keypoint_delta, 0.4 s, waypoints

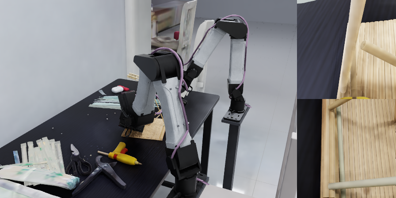R 82 603 1223, -47 64 -61, -87 -45 20, 14. L -68 602 1154, -6 48 87, 95 28 -9, 2. Camera 625, 0 40 92, 100 0 0

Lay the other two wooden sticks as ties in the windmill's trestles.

R515480535524498481482492505 L496502496504498501513500501
